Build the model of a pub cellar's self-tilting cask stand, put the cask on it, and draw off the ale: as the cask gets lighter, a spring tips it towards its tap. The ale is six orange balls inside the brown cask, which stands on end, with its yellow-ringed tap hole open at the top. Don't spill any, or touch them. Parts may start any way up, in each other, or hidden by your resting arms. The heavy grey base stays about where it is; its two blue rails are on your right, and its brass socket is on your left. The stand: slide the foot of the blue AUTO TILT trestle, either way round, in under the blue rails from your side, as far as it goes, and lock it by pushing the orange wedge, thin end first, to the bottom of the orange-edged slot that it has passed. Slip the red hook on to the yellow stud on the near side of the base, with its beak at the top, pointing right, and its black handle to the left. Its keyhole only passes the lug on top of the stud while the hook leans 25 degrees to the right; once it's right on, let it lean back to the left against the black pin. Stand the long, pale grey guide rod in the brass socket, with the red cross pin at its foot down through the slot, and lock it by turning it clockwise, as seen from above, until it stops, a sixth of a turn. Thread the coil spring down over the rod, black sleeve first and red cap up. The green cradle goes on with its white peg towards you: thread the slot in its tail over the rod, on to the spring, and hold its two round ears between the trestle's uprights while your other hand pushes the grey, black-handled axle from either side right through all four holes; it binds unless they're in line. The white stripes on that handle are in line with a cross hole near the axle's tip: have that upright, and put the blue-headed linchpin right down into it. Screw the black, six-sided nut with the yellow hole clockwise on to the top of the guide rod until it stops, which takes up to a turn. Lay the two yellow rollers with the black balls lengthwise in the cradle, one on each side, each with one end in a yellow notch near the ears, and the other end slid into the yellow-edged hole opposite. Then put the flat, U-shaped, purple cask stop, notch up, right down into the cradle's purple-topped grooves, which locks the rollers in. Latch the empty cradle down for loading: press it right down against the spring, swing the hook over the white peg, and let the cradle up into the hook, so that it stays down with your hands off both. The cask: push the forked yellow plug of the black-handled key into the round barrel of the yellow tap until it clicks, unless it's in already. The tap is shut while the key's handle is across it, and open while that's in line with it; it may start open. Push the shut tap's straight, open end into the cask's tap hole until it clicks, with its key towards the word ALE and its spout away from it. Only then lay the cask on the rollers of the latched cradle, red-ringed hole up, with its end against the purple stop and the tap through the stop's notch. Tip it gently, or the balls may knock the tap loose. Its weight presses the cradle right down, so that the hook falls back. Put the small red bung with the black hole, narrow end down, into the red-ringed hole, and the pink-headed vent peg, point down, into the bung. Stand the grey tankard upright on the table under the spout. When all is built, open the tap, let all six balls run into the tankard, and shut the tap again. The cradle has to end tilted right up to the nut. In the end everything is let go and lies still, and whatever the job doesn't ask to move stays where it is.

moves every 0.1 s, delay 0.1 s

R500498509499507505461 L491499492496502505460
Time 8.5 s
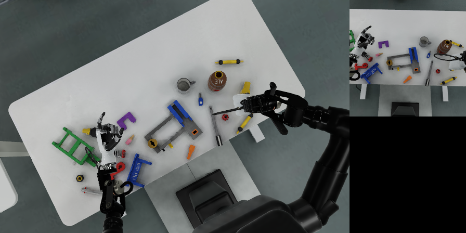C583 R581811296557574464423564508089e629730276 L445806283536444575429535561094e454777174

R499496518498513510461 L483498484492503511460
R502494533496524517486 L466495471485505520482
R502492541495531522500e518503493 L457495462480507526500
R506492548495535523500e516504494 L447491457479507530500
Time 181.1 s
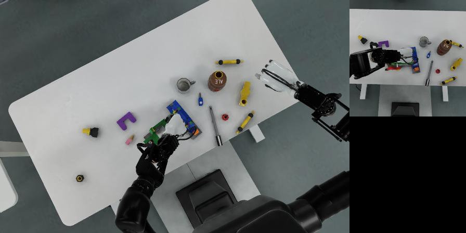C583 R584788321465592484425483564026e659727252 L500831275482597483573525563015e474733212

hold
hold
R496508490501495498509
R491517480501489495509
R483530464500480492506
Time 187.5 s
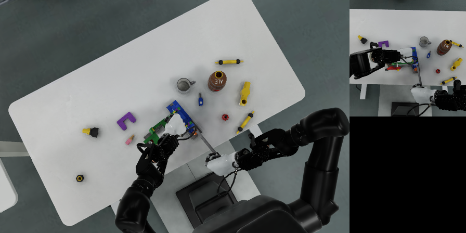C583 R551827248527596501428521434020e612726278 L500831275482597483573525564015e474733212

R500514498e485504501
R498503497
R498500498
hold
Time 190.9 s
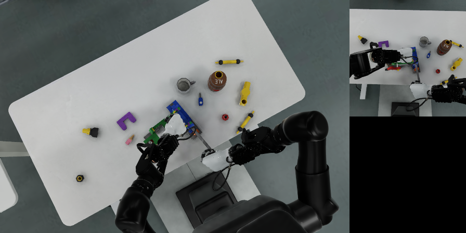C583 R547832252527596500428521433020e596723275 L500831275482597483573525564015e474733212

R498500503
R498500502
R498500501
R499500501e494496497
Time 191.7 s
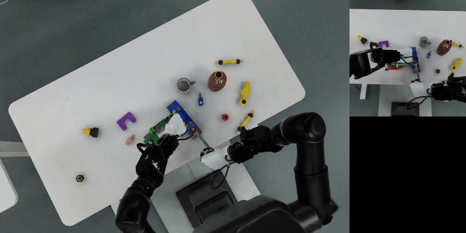C583 R546832253528596500428521433020e594722274 L500831275482597483573525564015e474733212

hold
hold
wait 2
R497500503
R495500506
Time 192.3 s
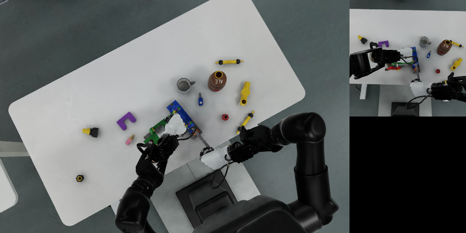C583 R546832254527596500428521433020e594722274 L500831275482597483573525564015e474733212

R494500507
R493500507
R493500508
R494500508
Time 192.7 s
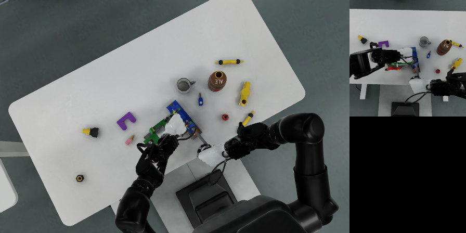C583 R543832257527596500428521433020e593722274 L500831275482597483573525564015e474733212

R494501506
R495501506
R498501503
hold
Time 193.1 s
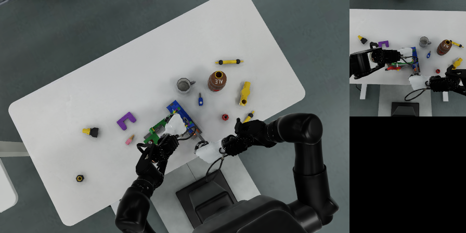C583 R541832260527596501428521433020e593723274 L500831276482597483573525564015e474733212

hold
hold
R498500501
R496499504
R494499506
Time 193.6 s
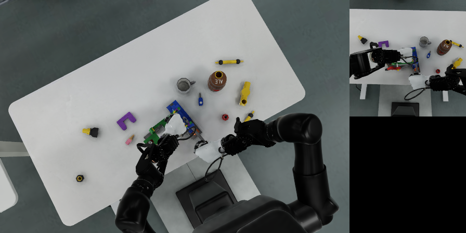C583 R540832260527596500428521433020e592723274 L500831276482597483573525564015e474733212

R494500507
R494500507
R494500507
R494500507
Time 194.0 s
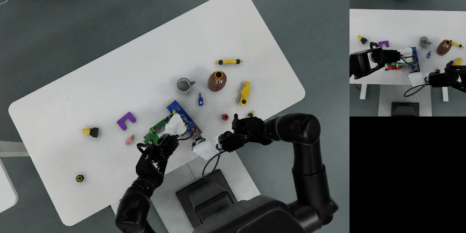C583 R538832263527596500428521433020e592724274 L500831276482597483573525564015e474733212

R494500506
R497500503
hold
hold
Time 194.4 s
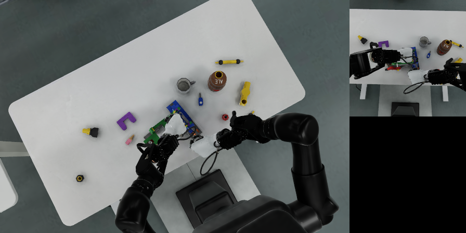C583 R536832265527596500428521434020e591724274 L500831276482597483573525564015e474733212

hold
R499500500
R499500501
R498500502
R498500502
R498500502
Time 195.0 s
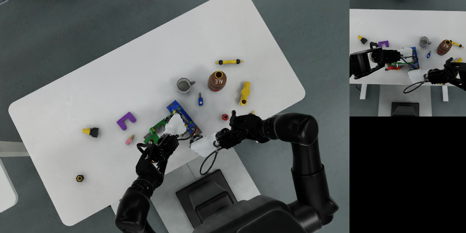C583 R536832265527596500428521433020e591724274 L500831276482597483573525564015e474733212

R498500502
R498500502
R498500502
R498500502
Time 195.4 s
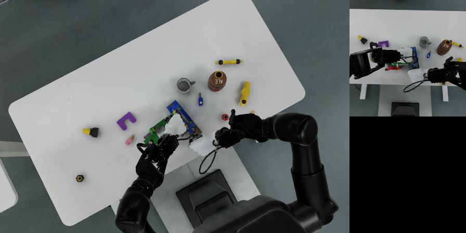C583 R535832266527596500428521433020e590725274 L500831276482597483573525564015e474733212

R498500502
R498500502
R498500502
R498500501
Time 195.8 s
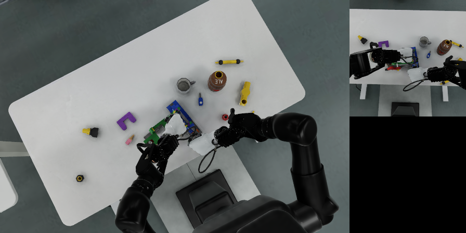C583 R534832267527596500428521433020e590725274 L500831276482597483573525564015e474733212

R498500501
R498500502
R500500500
hold
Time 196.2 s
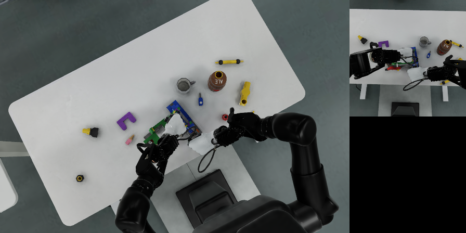C583 R534832267528596500428521433020e590725274 L500831275482597483573525564015e474733212

hold
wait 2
R500499501
R500499502
R499499502
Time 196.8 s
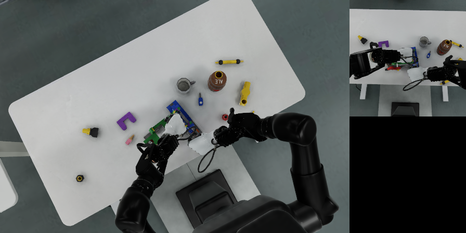C583 R534832267527596500428521433020e590725274 L500831275482597483573525564015e474733212

R498499503
R498499503
R499499502
R499499502
